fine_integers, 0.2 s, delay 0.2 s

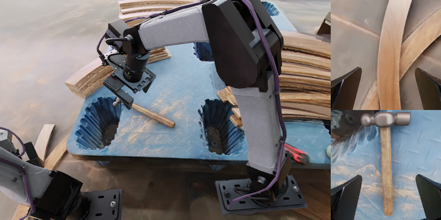R 323 88 203, 23 32 -92, 80 -60 -1, 87. L 160 463 74, 72 25 -65, 32 -95 0, 87. Camera -137 12 666, 65 -3 -76, -7 -100 -2
32297,8838,20250,-25961,-13007,-5299,8700,16027,46317,7364,-26987,-4510,-12443,8700

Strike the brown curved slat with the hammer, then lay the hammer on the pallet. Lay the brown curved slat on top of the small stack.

32292,8859,20205,-25948,-13017,-5287,8700,16000,46044,7264,-27033,-4437,-12520,8700
